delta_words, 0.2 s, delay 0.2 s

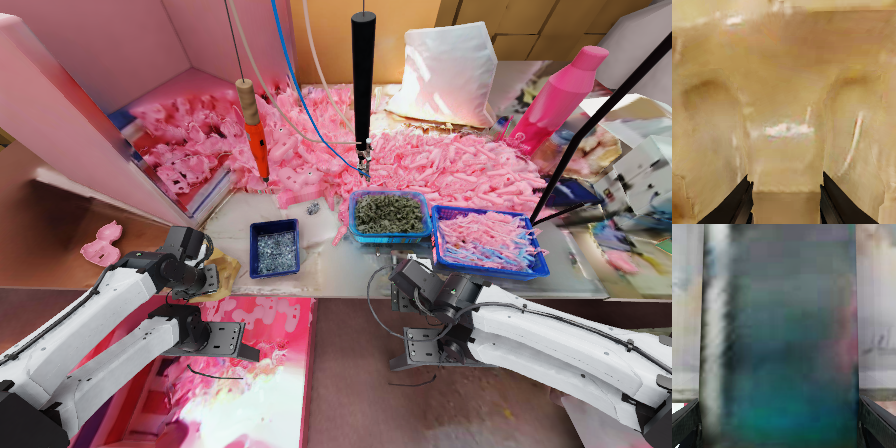R 191 641 201, -1 93 37, 100 1 -2, 79. L -365 630 225, -11 97 20, 95 5 29, 31. Camera 663, -1 82 57, 100 2 0

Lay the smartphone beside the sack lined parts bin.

R right 5 down 3 away 5 tipaway 2 cw 1 tipright 1 close 40 L right 7 down 1 away 14 tipaway 3 cw 1 tipright 2 close 31
